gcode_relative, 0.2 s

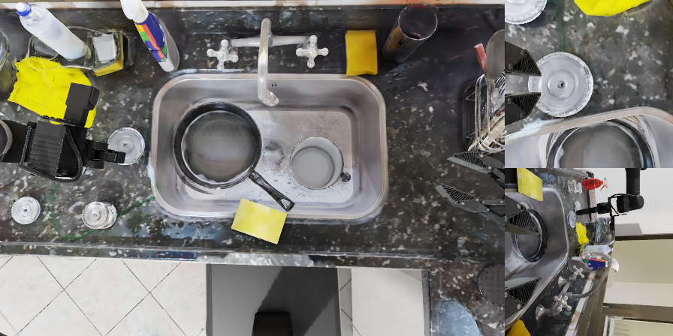R 370 -327 365, 41 91 -12, 91 -41 0, 54. L 421 367 227, 10 -2 -99, -20 -98 0, 22. Camera 291 -3 1017, 13 6 -99, 0 -100 -6

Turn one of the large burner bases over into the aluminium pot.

T1 G91 G1 X0.0 Y0.0 Z0.0 A0.0 B0.0 C0.0 S55.0
T2 G91 G1 X-0.6 Y0.4 Z0.2 A0.1 B0.1 C-0.2 S26.4
